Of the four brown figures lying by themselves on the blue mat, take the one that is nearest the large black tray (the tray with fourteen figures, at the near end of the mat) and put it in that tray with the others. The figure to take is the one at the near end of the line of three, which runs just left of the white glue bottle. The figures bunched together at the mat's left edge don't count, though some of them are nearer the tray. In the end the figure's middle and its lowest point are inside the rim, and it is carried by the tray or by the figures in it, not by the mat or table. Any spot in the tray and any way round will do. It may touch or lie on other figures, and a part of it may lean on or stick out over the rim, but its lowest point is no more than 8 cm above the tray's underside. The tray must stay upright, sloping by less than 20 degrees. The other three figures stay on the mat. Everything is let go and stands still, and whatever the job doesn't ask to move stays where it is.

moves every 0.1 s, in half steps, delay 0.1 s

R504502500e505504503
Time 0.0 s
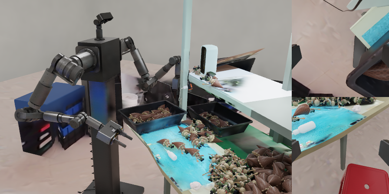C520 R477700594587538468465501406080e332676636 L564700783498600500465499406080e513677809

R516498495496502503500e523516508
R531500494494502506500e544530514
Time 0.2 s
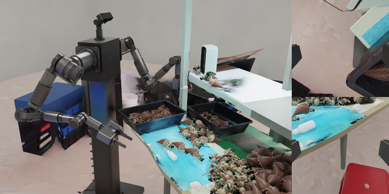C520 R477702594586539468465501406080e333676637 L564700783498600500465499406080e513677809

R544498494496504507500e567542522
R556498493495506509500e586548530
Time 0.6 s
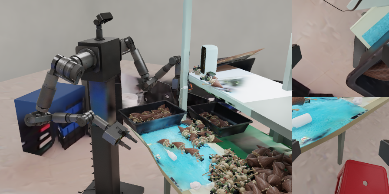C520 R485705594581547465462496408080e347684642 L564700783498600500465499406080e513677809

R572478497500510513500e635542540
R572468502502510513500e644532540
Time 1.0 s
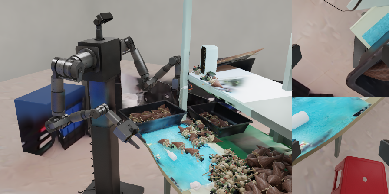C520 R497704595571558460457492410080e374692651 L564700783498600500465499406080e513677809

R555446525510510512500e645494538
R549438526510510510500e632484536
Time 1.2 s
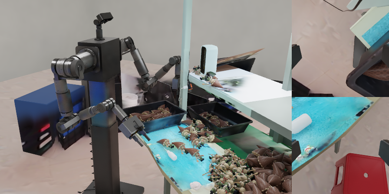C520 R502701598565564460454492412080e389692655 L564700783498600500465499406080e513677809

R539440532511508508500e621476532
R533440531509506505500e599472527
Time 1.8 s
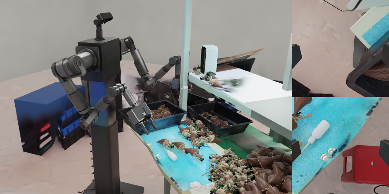C520 R510689608556575464449497414080e416686663 L564700783498600500465499406080e513677809

R501492494
R500494491
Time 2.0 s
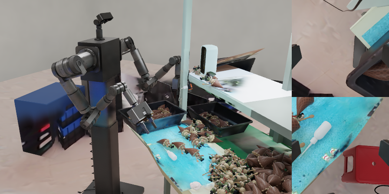C520 R510688608556575464449497414080e417686664 L564700783498600500465499406080e513677809

R500494491
R500492491
R500494491
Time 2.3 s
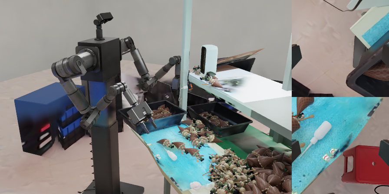C520 R510688608556575464449497414080e417686664 L564700783498600500465499406080e513677809

R501496494
hold
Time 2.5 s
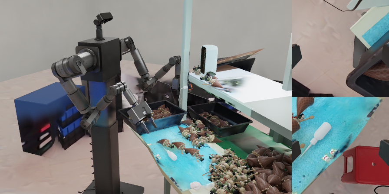C520 R510688608556575464449497414080e417686663 L564700783498600500465499406080e513677809

R508502506504500502500e510498498
R530516534510498503500e520496492
R555532563518498505500e531496485
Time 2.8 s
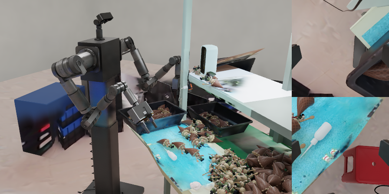C520 R511688609555576465449498414080e419685663 L564700783498600500465499406080e513677809

R567546587524498510500e543492478
R571552601524500515500e553488474
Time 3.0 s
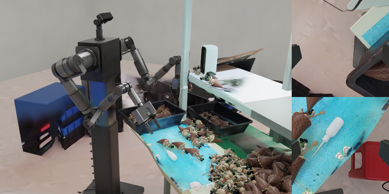C520 R517693617553580472449504414080e422685661 L564700783498600500465499406080e513677809

R563560603521502520500e556484471
R548562593519506524500e559482470
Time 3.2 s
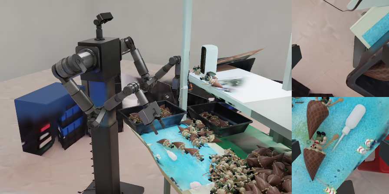C520 R524700629547586480447509415080e427684659 L564700783498600500465499406080e513677809

R529564577513510527500e557478469
R516556556506514528500e554478470
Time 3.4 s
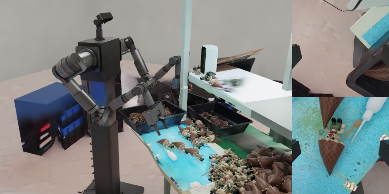C520 R528707639538591484443510418080e433682655 L564700783498600500465499406080e513677809

R505546534501514523500e545480474
R500534518498512517500e533484481
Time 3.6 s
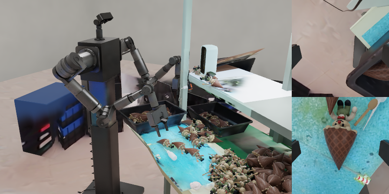C520 R529713645528595484438505422080e439680653 L564700783498600500465499406080e513677809

R499518506497508510500e522488489
R502506501e510494494
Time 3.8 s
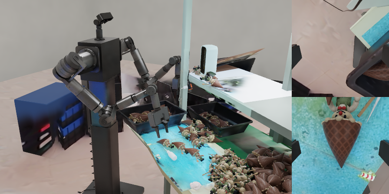C520 R528716646522596483434501424080e441678651 L564700783498600500465499406080e513677809

hold
hold
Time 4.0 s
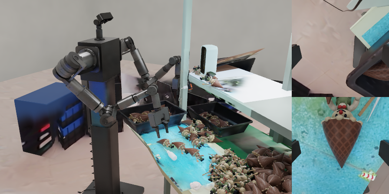C520 R529716646521596482434500425080e442678650 L564700783498600500465499406080e513677809

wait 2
R506504492
R514506482
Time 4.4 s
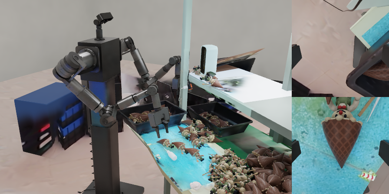C520 R529717646521596482434500425080e442678650 L564700783498600500465499406080e513677809

R514512482500502500500e513498466
R512518486500504500500e511500463
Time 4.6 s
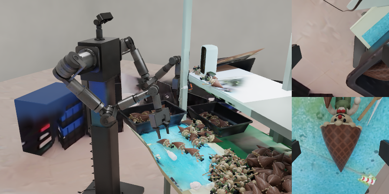C520 R530718645520596482434500425080e443678648 L564700783498600500465499406080e513677809

R508522484
R504526488
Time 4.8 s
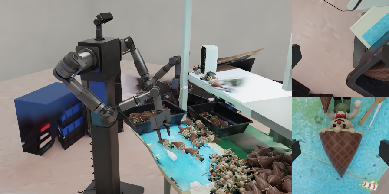C520 R531720643520596482433500426080e444678645 L564700783498600500465499406080e513677809

R503528495
R503528495e502502474
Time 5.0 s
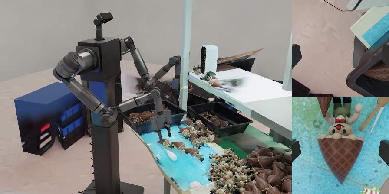C520 R533722642521596482433501426080e444678644 L564700783498600500465499406080e513677809

R503526495e504502471
R503528490
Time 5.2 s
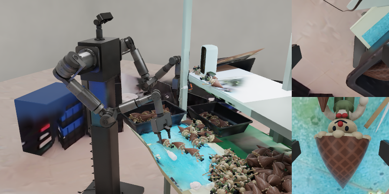C520 R532725643520596482433501426080e444679642 L564700783498600500465499406080e513677809

R504522493
R502518496
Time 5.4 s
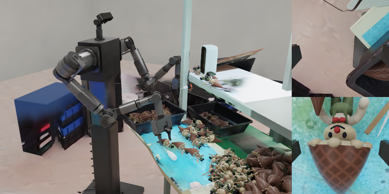C520 R533728641520596482433500426080e444679640 L564700783498600500465499406080e513677809

R501510498499500502460e505498487
R498502499499500502460e505498487
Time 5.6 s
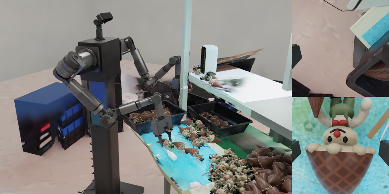C520 R533729641520596482433500426070e444679640 L564700783498600500465499406080e513677809

R502498496500500500460
R501500498500500500460
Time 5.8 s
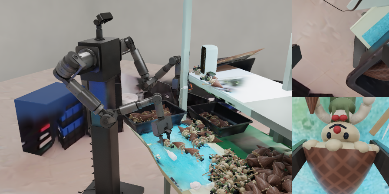C520 R533730641520596482433500426058e444679639 L564700783498600500465499406080e513677809

R501500498500500500460
R500500500500500500460
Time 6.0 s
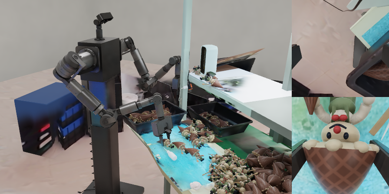C520 R533730641520596482433500426058e444679639 L564700783498600500465499406080e513677809

R491498504
R482496513
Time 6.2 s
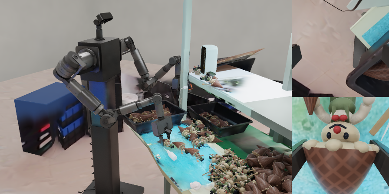C520 R533729641520596482433500426058e444679639 L564700783498600500465499406080e513677809

R479492514
R480490512
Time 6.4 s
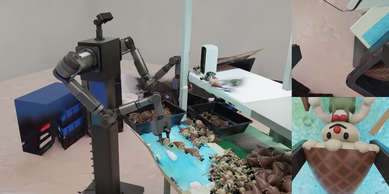C520 R532728642520596481433500426058e443679639 L564700783498600500465499406080e513677809

R487482511e499502486
R492476507e506498480
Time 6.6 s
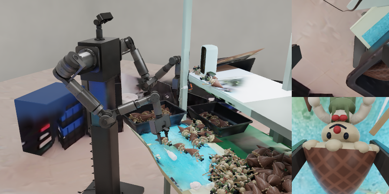C520 R529727644519596482433500426058e442680639 L564700783498600500465499406080e513677809

R496474498
R502472501
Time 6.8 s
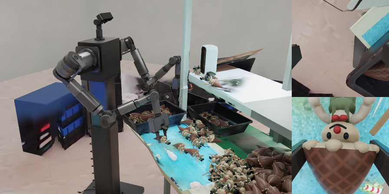C520 R528725645519596482433499426058e442680638 L564700783498600500465499406080e513677809

R502472501
R502472501
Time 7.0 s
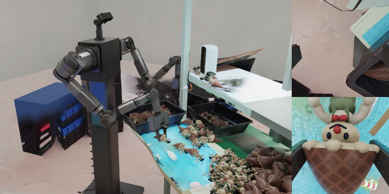C520 R528722644519596481433499426058e443679637 L564700783498600500465499406080e513677809

R500472500
R500472500e515490481
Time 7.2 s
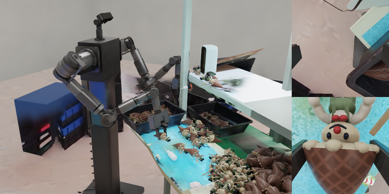C520 R528719644519596481433499426058e444679637 L564700783498600500465499406080e513677809

R502470501e516490479
R505470496
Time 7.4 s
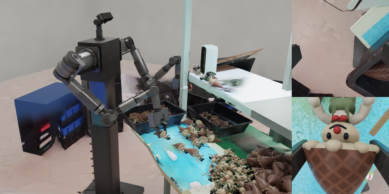C520 R528716645519597482433500426058e446678636 L564700783498600500465499406080e513677809

R502472501
R501472503
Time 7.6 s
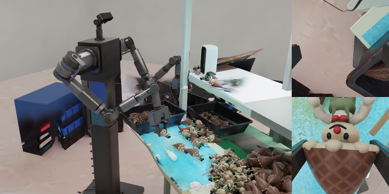C520 R528713644519596481433499426058e447677635 L564700783498600500465499406080e513677809

R502470501
R502470501e516488483
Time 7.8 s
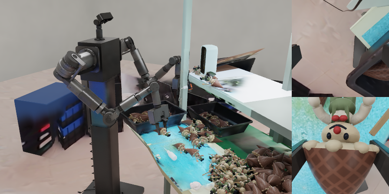C520 R527711645519596481433499426058e448676634 L564700783498600500465499406080e513677809

R502472501e517488482
R503470495
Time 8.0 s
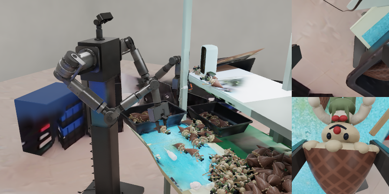C520 R527707645519596482433500426058e450674633 L564700783498600500465499406080e513677809

R501472498
R502472501
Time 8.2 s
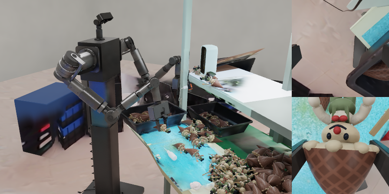C520 R527704645519596481433499426058e452673632 L564700783498600500465499406080e513677809

R502484501
R502494501
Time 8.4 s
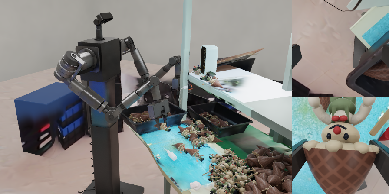C520 R527702645519596481433499426058e452672632 L564700783498600500465499406080e513677809

hold
hold
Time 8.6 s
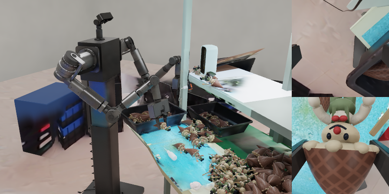C520 R527702645519596481433499426058e453672632 L564700783498600500465499406080e513677809

R500502513501492498490e497502501
R499502554504468497490e490510506
R490502599503440495490e484516509
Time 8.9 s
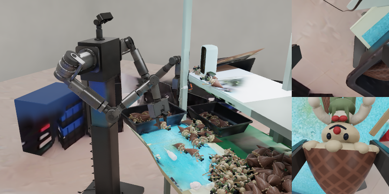C520 R528701647521596483438500422058e452672633 L564700783498600500465499406080e513677809

R475502641505418491490e476522512
R453502670507404488490e467526514
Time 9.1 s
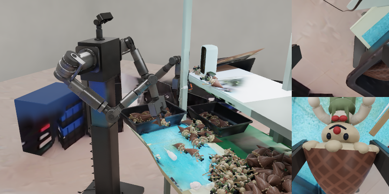C520 R527701660528596492461503408058e451674633 L564700783498600500465499406080e513677809

R429498682507400486490e465528515
R408496678507400486490e467524514
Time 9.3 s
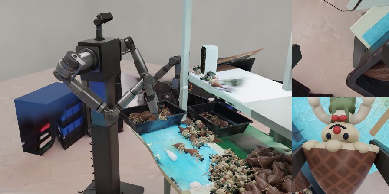C520 R521700679533594506498507400058e447677635 L564700783498600500465499406080e513677809

R400494655505412487490e470522514
R409492620506432489490e477516513
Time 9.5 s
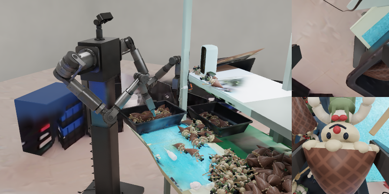C520 R511700697533592521535509407058e444679636 L564700783498600500465499406080e513677809

R440494570506460494490e486510506
R476500524502486496490e493504501
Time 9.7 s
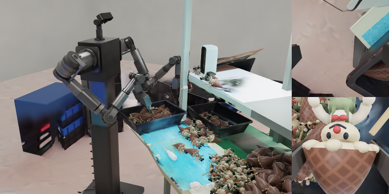C520 R502699709531590530555509417058e442681638 L564700783498600500465499406080e513677809

R495500504
hold
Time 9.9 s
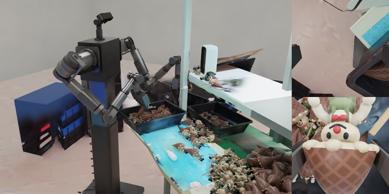C520 R501699711530590532558509419058e442681638 L564700783498600500465499406080e513677809

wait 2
R500510500
R500520500
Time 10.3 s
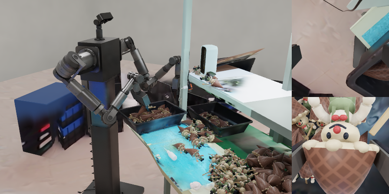C520 R501699711531590532558509419058e441681637 L564700783498600500465499406080e513677809

R498526499
R498526499
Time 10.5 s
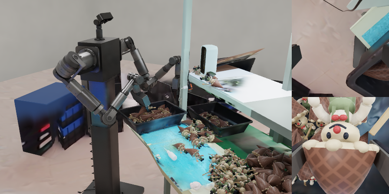C520 R501701711531589532559509419058e440682637 L564700783498600500465499406080e513677809

R498526499e498502483
R498526499e499502481
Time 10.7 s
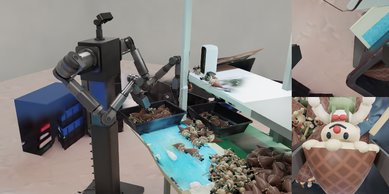C520 R501703711531589533558509419058e439683636 L564700783498600500465499406080e513677809

R502524496
R499524497
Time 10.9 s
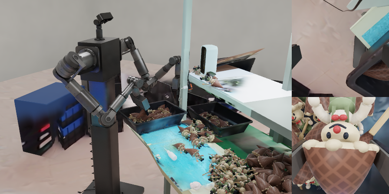C520 R500706711531590532559509420058e438683634 L564700783498600500465499406080e513677809

R499524497
R498526499
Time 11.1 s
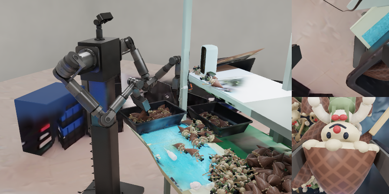C520 R501708711531589532558509419058e437684633 L564700783498600500465499406080e513677809

R498526499
R498524499
